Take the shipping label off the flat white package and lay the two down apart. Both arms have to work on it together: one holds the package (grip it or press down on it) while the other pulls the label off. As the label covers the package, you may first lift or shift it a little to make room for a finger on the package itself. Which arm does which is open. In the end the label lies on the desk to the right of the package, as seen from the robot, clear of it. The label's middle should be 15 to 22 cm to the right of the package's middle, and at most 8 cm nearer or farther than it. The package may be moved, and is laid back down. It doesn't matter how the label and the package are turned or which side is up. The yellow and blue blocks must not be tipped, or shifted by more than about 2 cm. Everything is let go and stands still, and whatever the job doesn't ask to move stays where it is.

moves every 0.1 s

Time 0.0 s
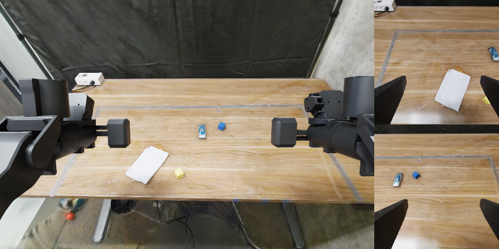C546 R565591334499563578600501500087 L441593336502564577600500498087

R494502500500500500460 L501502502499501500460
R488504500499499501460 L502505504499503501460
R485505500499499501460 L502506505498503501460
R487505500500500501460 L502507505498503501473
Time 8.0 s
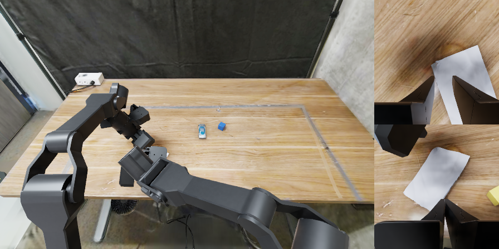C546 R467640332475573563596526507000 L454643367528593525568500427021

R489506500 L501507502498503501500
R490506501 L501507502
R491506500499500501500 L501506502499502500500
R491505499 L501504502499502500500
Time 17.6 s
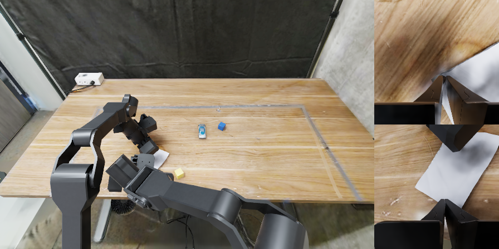C546 R456649332471574561595531508000 L456660371527595517560497420003

R498502502 L500492500
R498503503 L500494501
R496504505 L500495502
R497503504 L500496502
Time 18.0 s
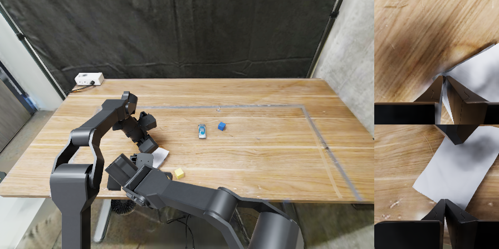C546 R455650334471574562595531507000 L456657372527595517560497420003

R498503504 L500498503
R497504503 L502500505500498500498
R496503503 L502500506
R498502501 L502500504
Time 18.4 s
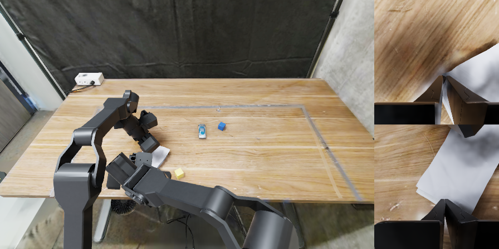C546 R454651335471574561595531507000 L457657373527595517561497421003

R498502501 L501500504500499500498
R499502502 L500501504500498500498
R499503502 L502501504
R499503501 L501500504500498500498
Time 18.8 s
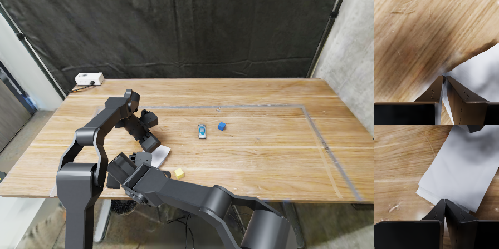C546 R453652336472574561595531507000 L457657375527595518562497422003

R499502502 L501500505
R498502501 L502500505500498500498
R498501502 L502500505
R499502502 L502501504500498500498
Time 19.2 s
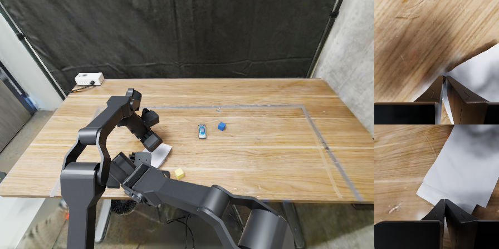C546 R453652336471574561595531507000 L458657377526595518564497423003

R498502501 L501500504
R498502502 L501501504500498500498
R498502501 L501500504
L500500502
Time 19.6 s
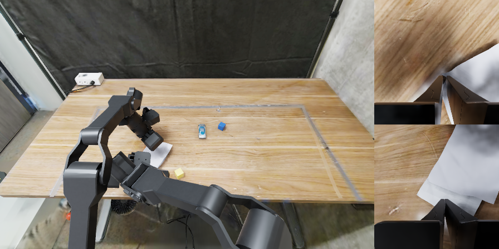C546 R452653337471574561595531507000 L458657378525595519566497425003

hold
R501502500
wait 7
R500501501
R501503501
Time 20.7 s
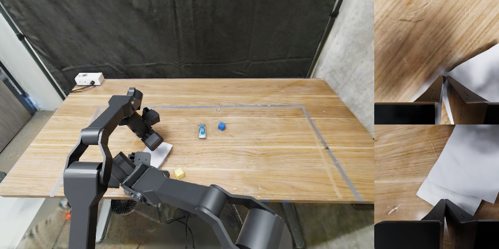C546 R452653337471574561595531507000 L459657378525595519566497425003

R501503501
R500504501
R500504501
R500505501
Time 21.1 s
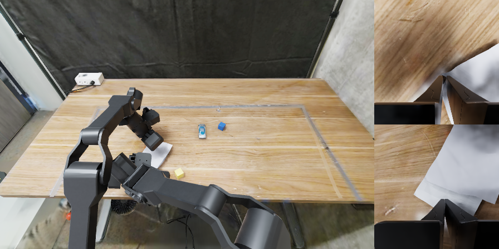C546 R452655337472574561595531507000 L459657378525595519566497425003

R501505501
R501505501
R500505501
R500505501
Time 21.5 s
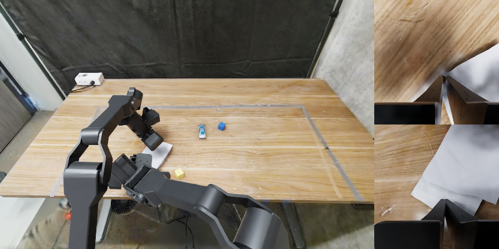C546 R452656338472574561595531507000 L459657378525595519566497425003

R499505501
R499504500
R500505501
R499504500
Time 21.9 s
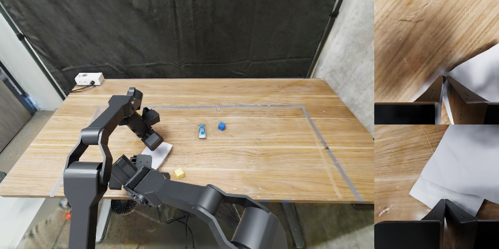C546 R452658338471574561595531507000 L459657378525595519566497425003

R499506500
R499505501
R499504501
R499503501
